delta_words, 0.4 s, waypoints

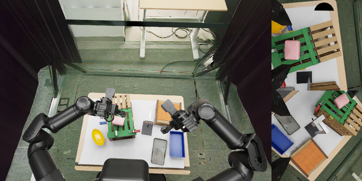R 191 989 305, -16 96 21, 74 -2 67, 108. L -138 1042 378, 4 99 15, 98 -1 -20, 103. Camera 1292, 0 88 47, 100 0 0

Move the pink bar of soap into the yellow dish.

R left 9 up 5 near 24 tipnear 3 ccw 3 tipright 2 L right 15 down 19 near 12 tipnear 9 tipleft 2 close 1
